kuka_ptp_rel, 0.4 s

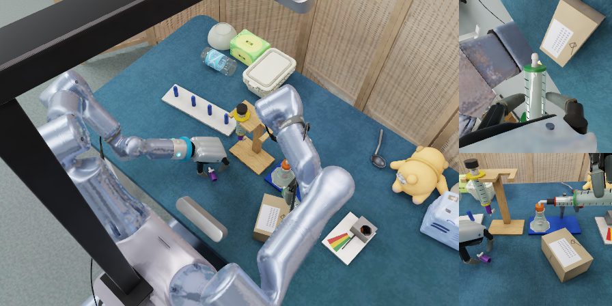R joints 92 -95 68 -61 59 119 -101, 323 -130 205, -68 11 -73, 57 -54 -61, 29, tips 3 73 131, 5 125 138, -7 87 84, -25 86 81, -44 91 80. L joints -27 -89 -16 -102 49 43 59, 317 153 21, -16 -20 -97, 91 -40 -7, 35, tips -1 65 136, 1 123 144, 11 83 87, 29 84 82, 48 90 80. Camera -112 -302 1196, 38 34 -86, 67 -74 0

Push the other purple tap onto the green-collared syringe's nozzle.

R: GRIP(0.0)
L: PTP_REL {A1 0.42, A2 -1.53, A3 0.23, A4 1.84, A5 1.29, A6 -0.28, A7 -0.61}
L: GRIP(31.1)
